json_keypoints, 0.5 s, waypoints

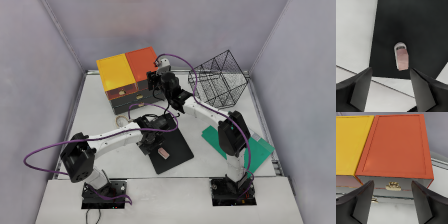R 475 63 275, 89 43 -15, 43 -90 -6, 63. L 179 72 100, 26 6 -96, 61 -78 11, 61. Camera -162 9 970, 53 -1 -85, -2 -100 0
{"right": {"points": [368.8, 10.7, 293.7, 457.6, 100.1, 277.8, 493.2, 25.4, 272.9]}, "left": {"points": [148.0, 64.0, 215.3, 203.7, 40.3, 104.1, 154.1, 103.2, 95.0]}}

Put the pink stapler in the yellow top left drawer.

{"right": {"points": [362.9, 6.3, 292.0, 450.2, 95.5, 270.1, 485.8, 22.2, 265.5]}, "left": {"points": [143.2, 7.0, 198.0, 202.0, 3.7, 85.9, 146.1, 62.2, 84.1]}}
